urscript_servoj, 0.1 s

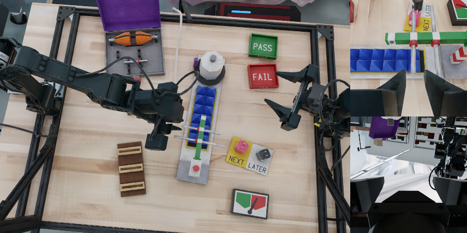R joints 0 1 0 4 19 -5, 56 -224 193, 32 95 3, -94 32 -8, 80. L joints -7 93 63 -19 -1 -2, -55 30 136, -7 -65 -75, -99 10 1, 22. Camera -258 27 964, 26 2 -97, 8 -100 0
servoj([0.0019, 0.0260, 0.0022, 0.0619, 0.3348, -0.0928]) # right
rq_move(0) # right
servoj([-0.1302, 1.6219, 1.0929, -0.3272, -0.0133, -0.0273]) # left
rq_move(185) # left

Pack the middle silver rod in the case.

servoj([-0.1273, 1.6378, 1.0907, -0.3054, -0.0097, -0.0240]) # left
rq_move(186) # left
